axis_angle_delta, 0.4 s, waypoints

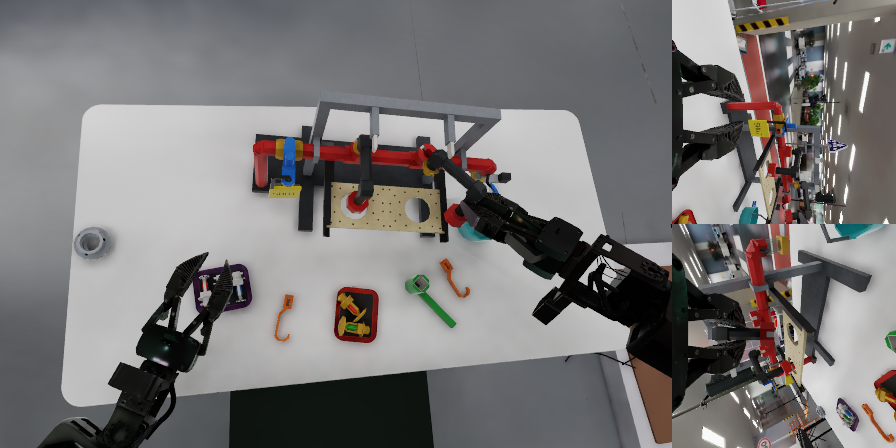R 490 -144 251, 66 65 -38, -56 76 34, 18. L 420 268 180, 90 -43 -11, -44 -90 -1, 30. Camera 306 191 850, 24 -17 -95, -7 -98 16

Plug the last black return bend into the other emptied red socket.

right position: 2.5 -1.3 -0.7; rotation: -0.53 -0.84 0.10 19.4; gripper: 0.0
left position: 0.0 0.0 0.0; rotation: -0.97 0.01 0.25 0.1; gripper: 3.1
